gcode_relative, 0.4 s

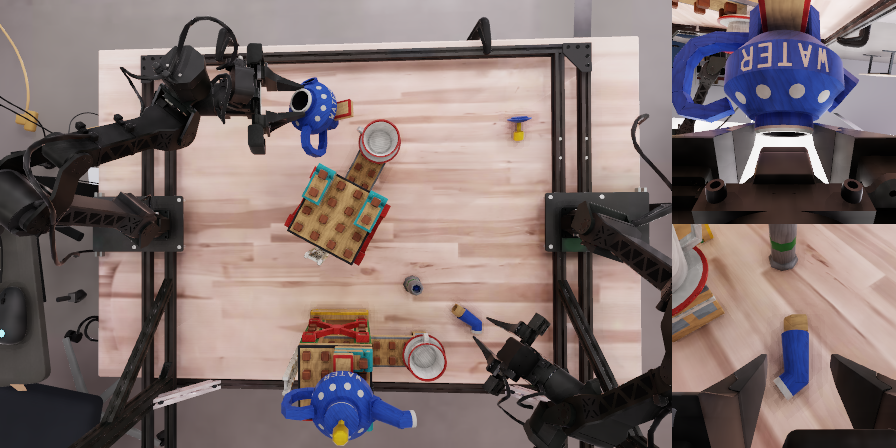R -224 -257 59, 40 56 -72, 81 -58 0, 44. L 223 111 171, 2 -98 -18, 100 4 -9, 46. Camera -2 8 850, 0 5 -100, 0 -100 -5

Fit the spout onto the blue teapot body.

T1 G91 G1 X7.4 Y8.4 Z-27.0
T2 G91 G1 X0.0 Y0.0 Z0.0 A0.0 B0.0 C0.0 S30.5
